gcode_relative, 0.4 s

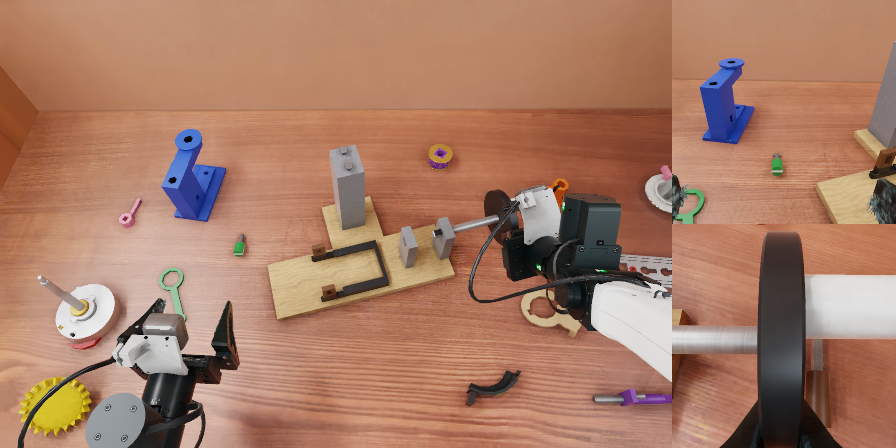R 412 -219 83, 67 21 -71, 30 -95 0, 13. L 242 249 175, 99 -1 -14, -1 -100 0, 92. Camera 54 8 754, 49 8 -87, 5 -100 -6

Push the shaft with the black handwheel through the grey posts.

T1 G91 G1 X-2.8 Y9.8 Z-0.1 A0.0 B-0.3 C0.1 S0.0
